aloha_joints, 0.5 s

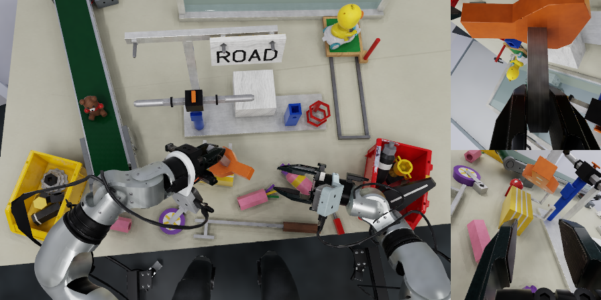R joints -42 -72 69 17 52 -60 39, 286 -97 112, 25 96 -10, 85 -17 50, 37. L joints -71 59 -39 -8 52 -49 -30, 331 25 169, 51 -63 -59, 46 78 -44, 14. Camera 138 14 821, 28 0 -96, -2 -100 0
[-1.240, 1.037, -0.689, -0.144, 0.915, -0.847, -0.529, 0.17, -0.730, -1.255, 1.205, 0.304, 0.916, -1.048, 0.675, 0.45]

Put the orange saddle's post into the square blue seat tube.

[-1.241, 1.044, -0.671, -0.146, 0.913, -0.847, -0.522, 0.00, -0.651, -1.084, 1.215, 0.176, 1.103, -1.009, 0.533, 0.43]
